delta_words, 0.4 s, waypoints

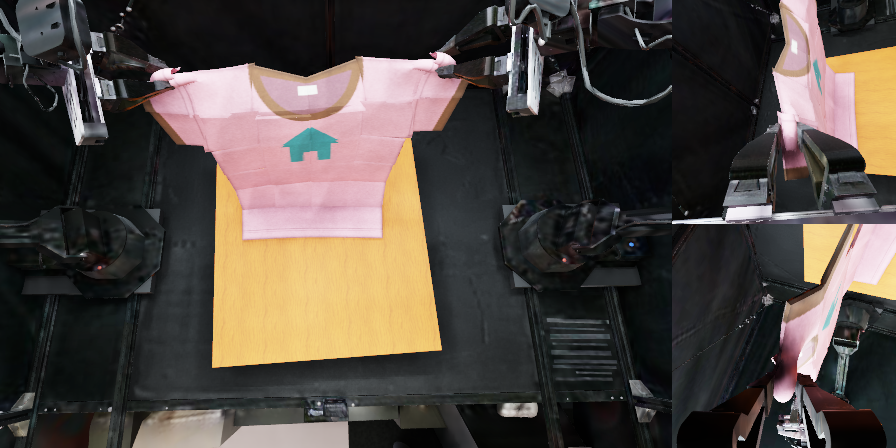R 137 387 331, -79 57 24, -5 33 -94, 14. L -207 386 303, 75 56 35, 19 33 -93, 11. Camera 840, 1 95 30, 100 -1 0

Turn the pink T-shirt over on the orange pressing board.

R left 12 up 58 away 95 tipaway 2 cw 1 close 14 L left 4 up 57 away 92 tipaway 1 ccw 1 close 11
